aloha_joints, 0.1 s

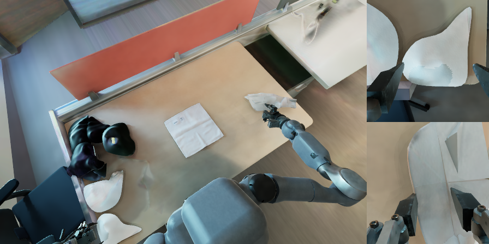R joints -145 34 88 97 -6 -2 -11, 319 -728 64, 71 -33 -62, 56 -26 79, 43. L joints 33 45 24 -114 -41 -28 64, 189 463 186, 2 -31 -95, -100 3 -4, 82. Camera 114 52 1155, 34 -20 -92, -51 -86 0
[0.578, 0.778, 0.420, -1.981, -0.714, -0.482, 1.109, 0.93, -2.528, 0.597, 1.541, 1.701, -0.107, -0.027, -0.186, 0.49]

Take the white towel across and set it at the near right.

[0.507, 0.821, 0.534, -2.160, -0.459, -0.357, 0.851, 0.71, -2.528, 0.601, 1.529, 1.701, -0.110, -0.025, -0.175, 0.95]
